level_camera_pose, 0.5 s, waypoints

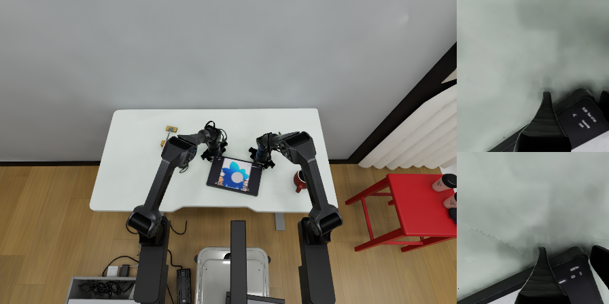R 160 1183 549, 1 100 -3, 75 -3 -66, 52. L -70 1182 590, -1 100 0, 82 1 57, 54. Camera 1196, 0 89 46, 100 0 0
R540796387501600497575497434052 L482796398499600500582501557054

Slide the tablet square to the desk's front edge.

R538796385501600499571498430052 L481796386499600498572502570053
